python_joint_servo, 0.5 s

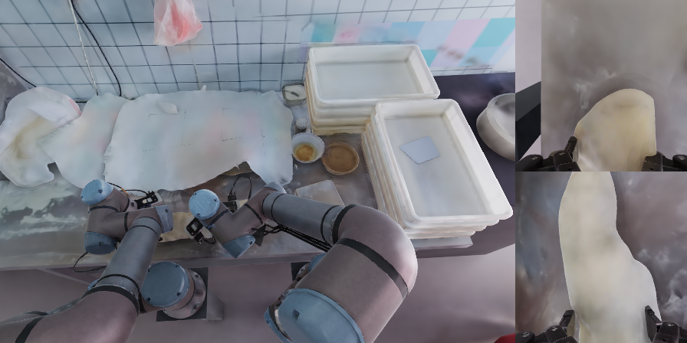R joints 131 -94 140 -148 -98 -57, 233 106 74, 24 3 -97, -96 -13 -24, 72. L joints 98 -110 152 -126 -105 93, 210 319 46, -5 -28 -96, 99 10 -8, 59. Camera -143 -32 1041, 50 -1 -86, -5 -100 -1
right.servo_j([2.286, -1.636, 2.446, -2.580, -1.713, -0.994])
right.gripper.move(0.072)
left.servo_j([1.712, -1.919, 2.651, -2.206, -1.836, 1.629])
left.gripper.move(0.059)

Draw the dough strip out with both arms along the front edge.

right.servo_j([2.403, -1.564, 2.365, -2.533, -1.747, -0.770])
right.gripper.move(0.034)
left.servo_j([1.830, -1.809, 2.564, -2.175, -1.810, 1.863])
left.gripper.move(0.020)
